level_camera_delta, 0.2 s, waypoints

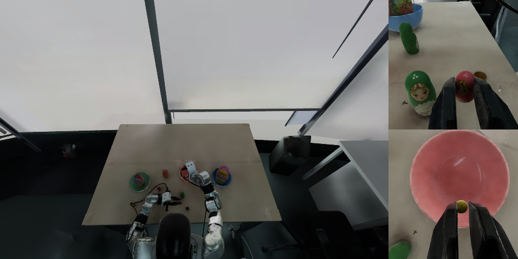R -2 978 446, -20 84 50, 91 -2 41, 11. L -70 1012 291, 98 20 2, 2 -1 -100, 16. Camera 1077, 1 76 65, 100 -2 0

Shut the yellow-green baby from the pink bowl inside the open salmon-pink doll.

R500474435499471502489 L500500500500500500485
